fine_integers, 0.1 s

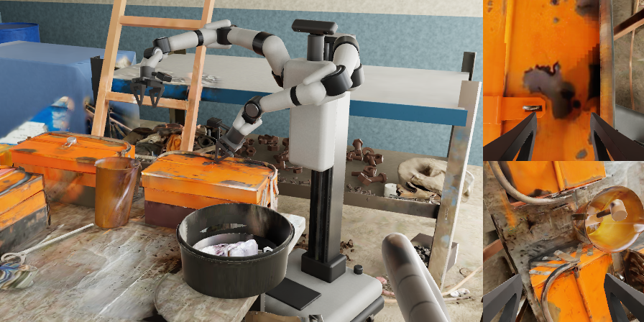R 427 -434 386, 28 26 -93, 95 4 30, 69. L 354 -132 231, 16 -55 -82, -95 -32 2, 48. Camera 1678 1152 887, -70 -63 -34, -67 75 0
42676,-43430,38593,20718,22389,5989,6880,35424,-13241,23108,21875,-15666,6658,4769

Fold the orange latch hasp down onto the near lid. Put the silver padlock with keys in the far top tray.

42673,-43422,38614,20708,22401,5982,7016,34318,-10940,27814,21912,-15682,7163,5976
